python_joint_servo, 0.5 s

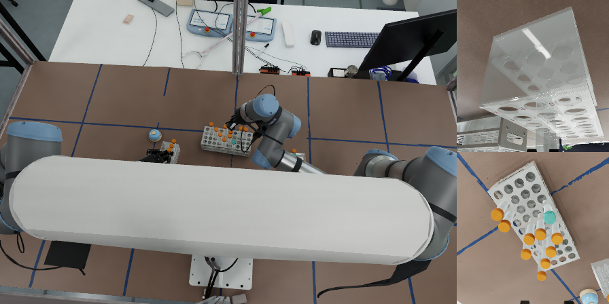R joints 37 -45 102 -76 108 196, 507 3 277, 28 41 -87, -83 55 -1, 36. L joints -17 -89 -99 -170 -61 -218, 412 287 108, 69 -47 -55, 55 83 -1, 15. Camera -151 -27 1394, 42 3 -91, 7 -100 0
right.servo_j([0.653, -0.782, 1.776, -1.335, 1.880, 3.429])
right.gripper.move(0.036)
left.servo_j([-0.292, -1.553, -1.735, -2.967, -1.070, -3.803])
left.gripper.move(0.015)

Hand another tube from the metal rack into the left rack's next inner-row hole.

right.servo_j([0.565, -0.977, 1.754, -0.730, 1.626, 3.538])
left.servo_j([-0.299, -1.563, -1.726, -2.947, -1.091, -3.813])
left.gripper.move(0.000)
